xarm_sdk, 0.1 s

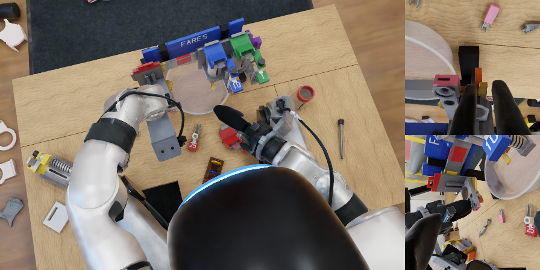R 253 -80 346, 82 36 -44, -30 -40 -87, 85. L 357 49 283, 30 -2 -96, 7 100 0, 15. Camera 118 34 942, 21 -9 -97, -38 -92 0
right.set_servo_cartesian([252.7, -79.9, 346.4, -117.2, -13.0, -60.0])
right.set_gripper_position(848)
left.set_servo_cartesian([356.9, 49.5, 282.9, 179.8, 17.2, 176.2])
left.set_gripper_position(154)

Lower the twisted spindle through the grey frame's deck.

right.set_servo_cartesian([252.5, -79.8, 346.5, -117.1, -12.9, -59.8])
right.set_gripper_position(849)
left.set_servo_cartesian([352.0, 49.5, 296.9, 179.9, 17.2, 176.3])
left.set_gripper_position(148)
